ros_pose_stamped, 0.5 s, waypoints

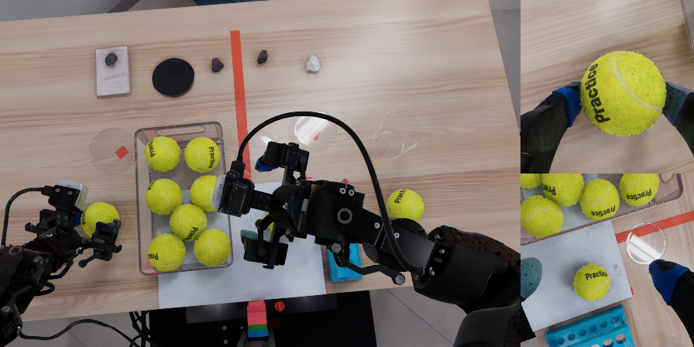R 235 -13 178, 27 43 -86, 94 -29 15, 91. L 247 267 36, 43 -25 -87, -32 -94 12, 62. Camera 128 -10 816, 22 -2 -97, -9 -100 0
right_pose: {position: {x: 0.2347, y: -0.0128, z: 0.1779}, orientation: {x: -0.766, y: -0.587, z: -0.245, w: 0.092}}
right_gripper: {position: 0.0909}
left_pose: {position: {x: 0.2468, y: 0.2668, z: 0.0364}, orientation: {x: 0.956, y: -0.141, z: 0.240, w: 0.096}}
left_gripper: {position: 0.0619}

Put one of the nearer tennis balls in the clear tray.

right_pose: {position: {x: 0.2450, y: -0.0915, z: 0.1937}, orientation: {x: -0.807, y: -0.518, z: -0.274, w: 0.078}}
right_gripper: {position: 0.0918}
left_pose: {position: {x: 0.2490, y: 0.2640, z: 0.0590}, orientation: {x: 0.956, y: -0.137, z: 0.240, w: 0.094}}
left_gripper: {position: 0.0475}
